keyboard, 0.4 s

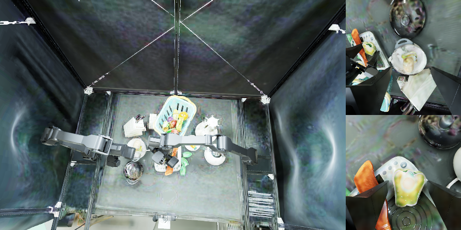R -81 1283 242, -27 91 -32, -77 0 64, 66. L -265 1177 269, 31 94 13, -92 26 28, 69. Camera 1331, -1 93 38, 100 1 0

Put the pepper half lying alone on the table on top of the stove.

R> d7 r32 w3 j1 z4
